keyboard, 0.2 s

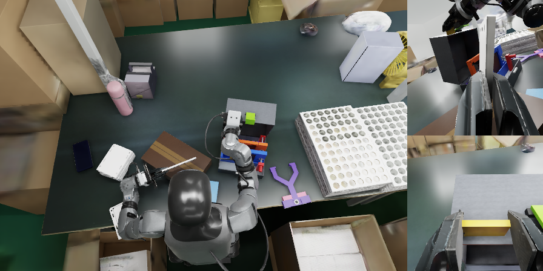R 106 855 557, 17 25 95, 99 0 -17, 40. L -176 953 354, 93 -25 29, 36 34 -87, 6. Camera 1120, -2 88 47, 100 2 0

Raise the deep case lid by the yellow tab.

R> d2 r1 w8 x11 L> x6
